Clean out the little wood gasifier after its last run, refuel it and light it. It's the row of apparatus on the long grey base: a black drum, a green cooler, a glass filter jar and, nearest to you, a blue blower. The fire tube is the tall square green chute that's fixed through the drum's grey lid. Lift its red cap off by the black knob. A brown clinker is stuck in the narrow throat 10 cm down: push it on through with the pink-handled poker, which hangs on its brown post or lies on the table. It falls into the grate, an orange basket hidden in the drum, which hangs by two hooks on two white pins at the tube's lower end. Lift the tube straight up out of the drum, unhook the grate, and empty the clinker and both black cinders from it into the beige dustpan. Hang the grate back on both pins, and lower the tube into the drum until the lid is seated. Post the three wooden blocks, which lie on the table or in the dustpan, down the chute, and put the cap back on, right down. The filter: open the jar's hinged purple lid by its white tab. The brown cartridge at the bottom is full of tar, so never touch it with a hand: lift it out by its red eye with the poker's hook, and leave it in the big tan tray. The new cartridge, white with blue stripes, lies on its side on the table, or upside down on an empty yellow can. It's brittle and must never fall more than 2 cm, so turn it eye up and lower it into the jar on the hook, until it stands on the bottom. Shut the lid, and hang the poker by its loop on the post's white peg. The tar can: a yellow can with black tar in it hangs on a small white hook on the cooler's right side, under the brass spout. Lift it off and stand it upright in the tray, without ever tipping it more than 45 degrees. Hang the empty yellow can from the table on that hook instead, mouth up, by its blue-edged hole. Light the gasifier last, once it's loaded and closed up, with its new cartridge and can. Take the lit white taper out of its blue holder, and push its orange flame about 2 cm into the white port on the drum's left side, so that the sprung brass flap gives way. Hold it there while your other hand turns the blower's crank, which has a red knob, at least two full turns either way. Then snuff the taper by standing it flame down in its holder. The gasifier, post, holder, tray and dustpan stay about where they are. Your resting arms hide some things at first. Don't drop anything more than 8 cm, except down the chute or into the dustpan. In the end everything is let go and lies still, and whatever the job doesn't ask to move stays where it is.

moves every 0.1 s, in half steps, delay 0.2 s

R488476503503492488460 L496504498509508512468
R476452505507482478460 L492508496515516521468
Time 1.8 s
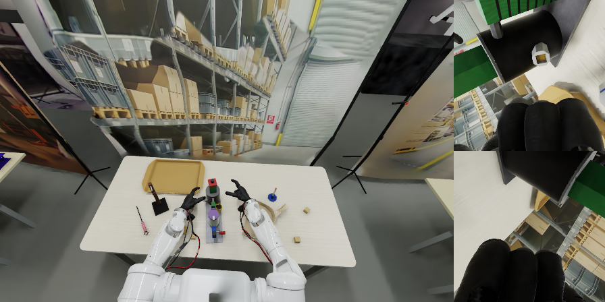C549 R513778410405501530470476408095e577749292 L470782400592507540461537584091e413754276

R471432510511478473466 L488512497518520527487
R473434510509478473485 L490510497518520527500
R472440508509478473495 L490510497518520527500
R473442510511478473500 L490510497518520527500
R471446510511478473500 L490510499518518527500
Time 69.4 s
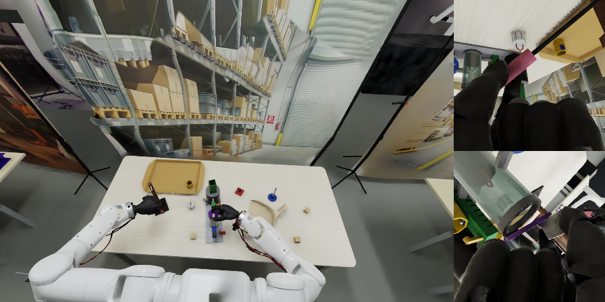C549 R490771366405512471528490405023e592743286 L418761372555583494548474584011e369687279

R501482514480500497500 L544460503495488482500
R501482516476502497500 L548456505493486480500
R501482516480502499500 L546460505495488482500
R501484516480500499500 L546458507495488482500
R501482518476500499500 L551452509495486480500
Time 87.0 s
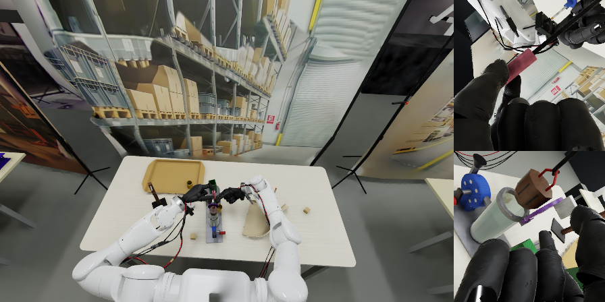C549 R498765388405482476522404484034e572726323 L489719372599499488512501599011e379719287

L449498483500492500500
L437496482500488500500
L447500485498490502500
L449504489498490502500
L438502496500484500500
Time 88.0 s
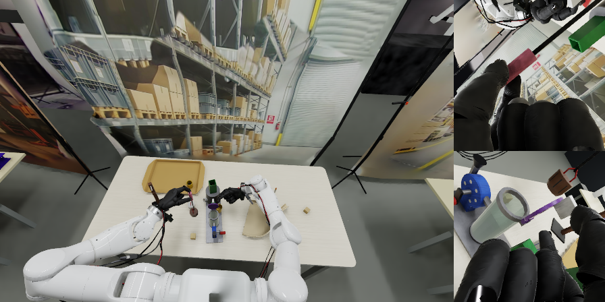C549 R498765388405482476522404484034e572726323 L461718370599499510490501599011e370680280

L461522550500478500500
L468516544500480500500
L475516546500480500500
L473520556500476498500
L477516547502482498500
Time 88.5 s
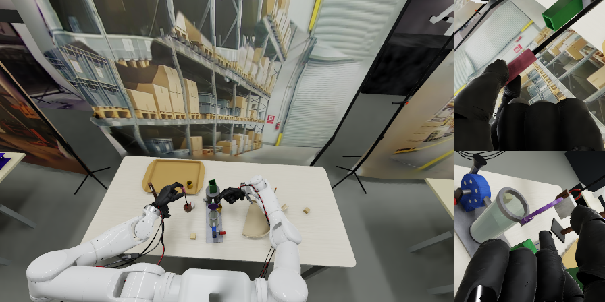C549 R498765388405482476522404484034e572726323 L452723381595500530470502595011e370688280

L477514549502482500500
L471518558502476500500
L479514547502480498500
L479514547500482498500
L473518558500478500500
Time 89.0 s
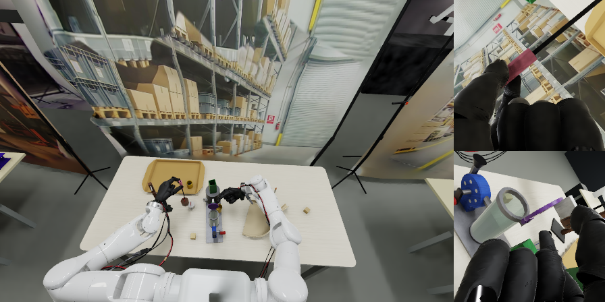C549 R498765388405482476522404484034e572726323 L446729394588499547453502588011e373707280

L477516547502482500500
L477516549502482498500
L471522558500476498500
L477518547500480498500
L477516547500480500500
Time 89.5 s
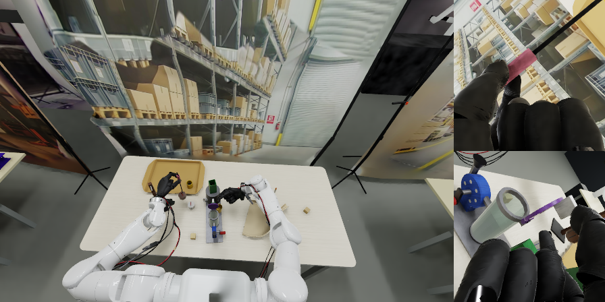C549 R498765388405482476522404484034e572726323 L440733406580499560440502580011e378720283

L471518558500476500500
L479516547502482500500
L477518549502482500500
L471522558500476500500
L479518549500480500500
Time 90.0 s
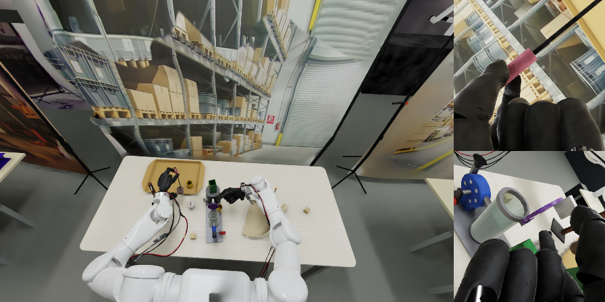C549 R498765388405482476522404484034e572726323 L434738418568499573427502568011e387731290

L479516549500482500500
L471520558500478500500
L479518547500480500500
L477522545500480500500
L473530554500478500500
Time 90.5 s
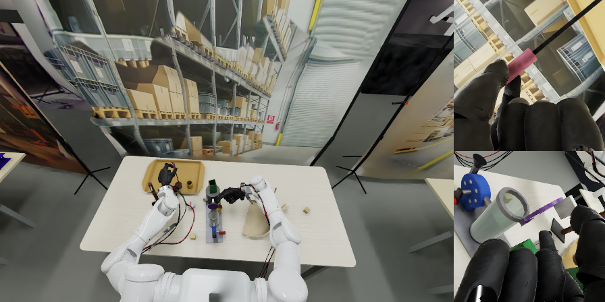C549 R498765388405482476522404484034e572726323 L428743431553500585416503553011e398738299

L480524541500484500500
L491534521500492500500
L492546508
L498540502
L498528500
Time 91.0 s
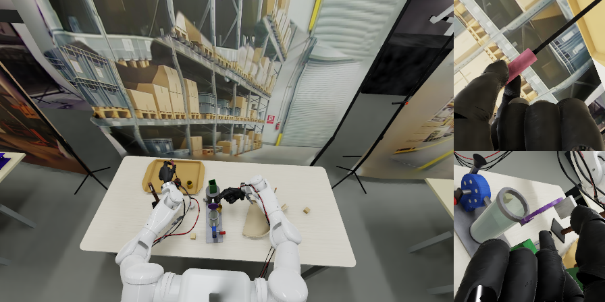C549 R498765388405482476522404484034e572726323 L424750440543499590410503543011e407740307

L500526500
L502532500
L500530500
L500518498
L500506498
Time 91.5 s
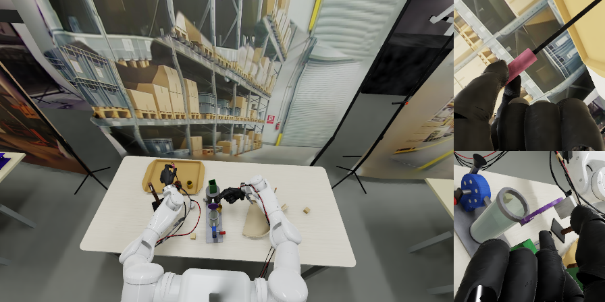C549 R498765388405482476522404484034e572726323 L423758441542500591410503542011e410742307

L504500506
L507500512
L509500516
L507500514
L507500514
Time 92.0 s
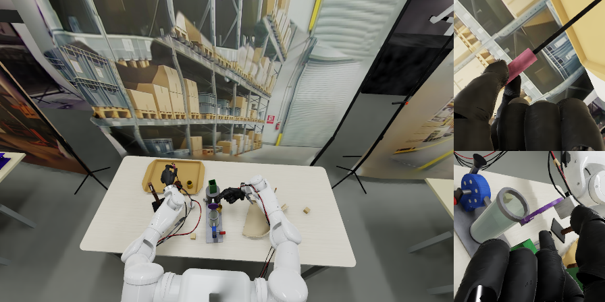C549 R498765388405482476522404484034e572726323 L424759442542500591409503542011e412742309

L507500514
L507500512
L504500506
hold
hold
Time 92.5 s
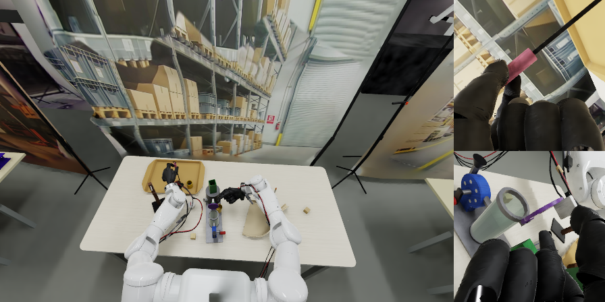C549 R498765388405482476522404484034e572726323 L425759445542500591409503542011e414741311

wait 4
L502470502
L502438504
L513428487504512500500
L524440471504522500500
L533478450500532500500
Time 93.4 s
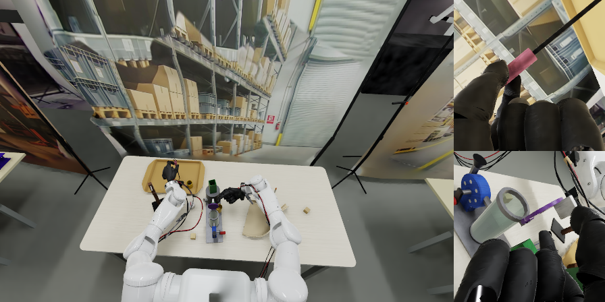C549 R498765388405482476522404484034e572726323 L427752445544500590410503544011e412740311

L541496442498536500500
L522506461498522500500
L524504461500522500500
L535506448500532500500
L520508463498522500500
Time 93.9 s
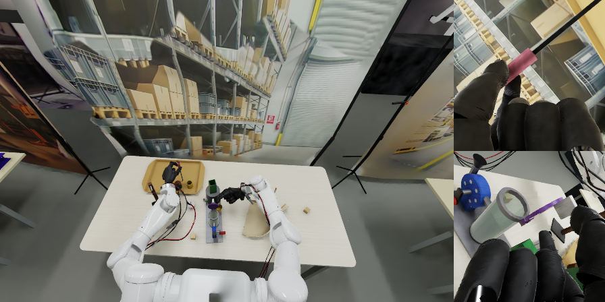C549 R498765388405482476522404484034e572726323 L435747435565499576424503565011e399738302

L522508463498522500500
L537504448500534500500
L520506463500522500500
L522508463498522500500
L535506450498532500500
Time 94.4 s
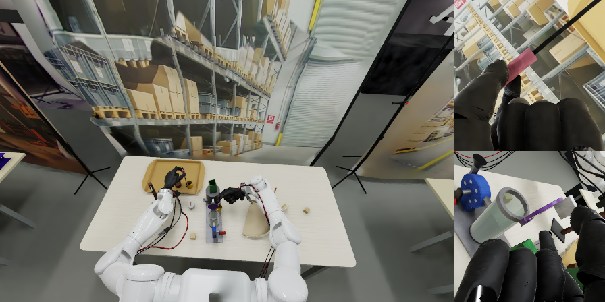C549 R498765388405482476522404484034e572726323 L443748424582499557443502582011e391734295

L520506463498522502500
L522506463500522500500
L535504450500532500500
L522508465498522500500
L518506469498518500500
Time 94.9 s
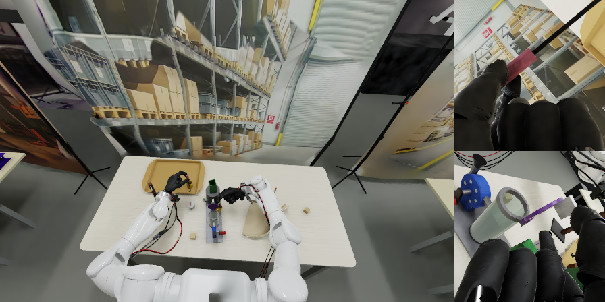C549 R498765388405482476522404484035e572726323 L451748414593499537463502593011e387731293

L524506463500522500500
L522508463500522500500
L511508479498512500500
L503516488498506502500
L503520490500506500500
